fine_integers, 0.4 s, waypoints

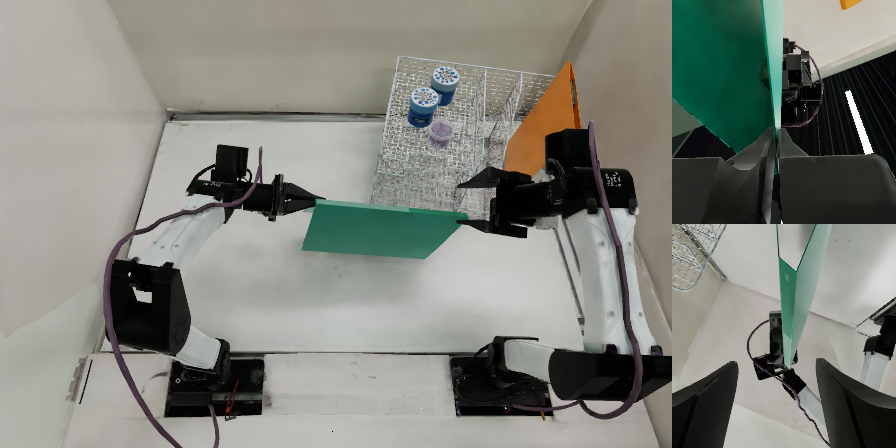R 246 -199 308, 40 48 -78, -91 8 -41, 63. L 282 79 269, 4 -96 -26, 90 -8 42, 2. Camera -170 42 953, 51 0 -86, -1 -100 -1
24645,-19884,30784,-17703,17268,664,6335,28180,7851,26909,15922,10428,-7437,218

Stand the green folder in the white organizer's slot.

23083,-19095,31026,-17630,17578,1514,6446,28087,7754,28242,15733,10776,-8448,0
